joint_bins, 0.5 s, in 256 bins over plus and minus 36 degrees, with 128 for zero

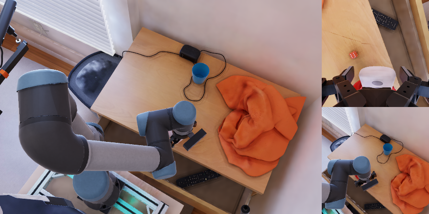R joints -231 -93 141 -138 -90 60, 320 -183 79, 0 0 -100, -93 36 0, 83. Camera -46 -288 1323, 34 18 -93, 47 -89 0

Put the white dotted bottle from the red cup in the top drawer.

127 126 127 132 129 127 37
